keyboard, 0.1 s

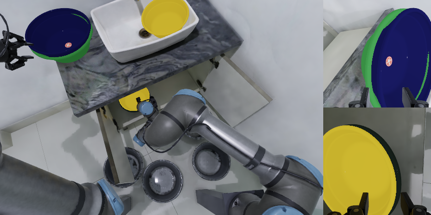R -153 1182 492, -20 89 40, 39 45 -80, 47. L -541 576 487, 21 74 65, 25 -68 69, 47. Camera 752, 0 93 38, 100 0 0

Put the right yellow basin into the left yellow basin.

-
